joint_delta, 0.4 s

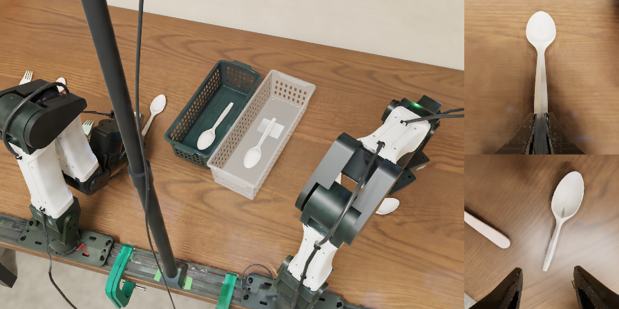R joints -25 93 68 -63 -3 19, 264 -368 109, 5 2 -100, -71 -70 -5, 43. L joints -15 99 5 60 -8 -7, 302 201 16, 83 -5 -55, -5 -100 1, 10. Camera -278 -197 977, 52 14 -84, 26 -97 0

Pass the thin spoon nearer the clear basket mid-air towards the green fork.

R485519464536516548499 L498495487509464482490
